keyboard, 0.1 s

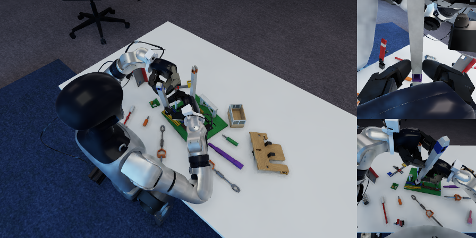R -41 616 503, -93 25 26, 17 -34 93, 16, tips -12 74 127, -12 97 125, -49 43 59. L -51 519 477, -10 32 -94, 97 -17 -16, 21, tips 6 67 125, 8 96 132, 46 40 57. Camera 794, 0 81 58, 100 0 0

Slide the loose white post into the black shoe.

R> x16 L> r2 w5 z7
